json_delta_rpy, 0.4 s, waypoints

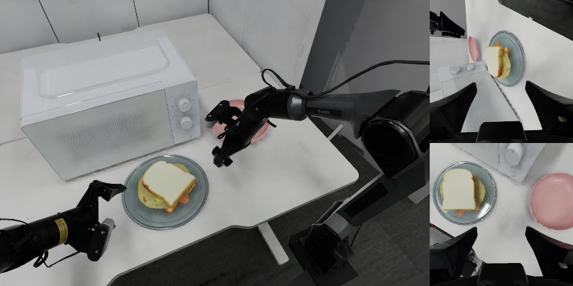R 295 -201 136, 28 18 -94, 51 -86 -1, 99. L 249 118 133, 41 -66 -63, -34 52 -78, 99. Camera -112 21 727, 58 -26 -77, -40 -92 0

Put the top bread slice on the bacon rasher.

{"done": true}
